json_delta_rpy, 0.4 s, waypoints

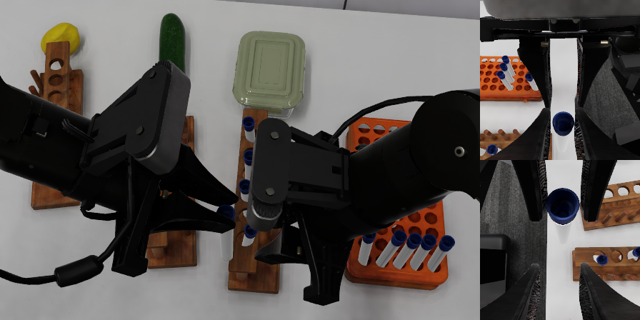R 201 -36 258, -2 53 -85, 100 1 -3, 24. L 204 11 301, 0 -79 -61, -100 0 1, 15. Camera 11 -25 739, 49 5 -87, 9 -100 0

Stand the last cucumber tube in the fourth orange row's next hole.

{"right": {"position": {"x": 1.0, "y": 33.1, "z": -2.4}, "rotation": {"roll": 0.0, "pitch": -1.1, "yaw": 1.0}, "grip": 0.25}, "left": {"position": {"x": -0.5, "y": -0.2, "z": 0.2}, "rotation": {"roll": -0.1, "pitch": 0.1, "yaw": -0.1}, "grip": 0.00}}
